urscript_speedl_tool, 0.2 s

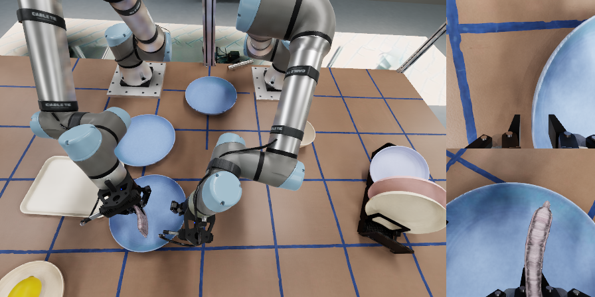R -229 645 121, 20 92 -34, -85 -1 -52, 6. L -86 665 125, -36 93 3, -93 -36 8, 31. Camera 707, 5 87 50, 100 -6 0

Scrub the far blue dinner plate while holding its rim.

speedl(in_tool([0.000, -0.004, 0.005, 0.00, 0.00, 0.00]), a=5) # right
rq_move(254) # right
speedl(in_tool([0.000, 0.000, 0.005, 0.00, 0.00, 0.00]), a=5) # left
rq_move(167) # left
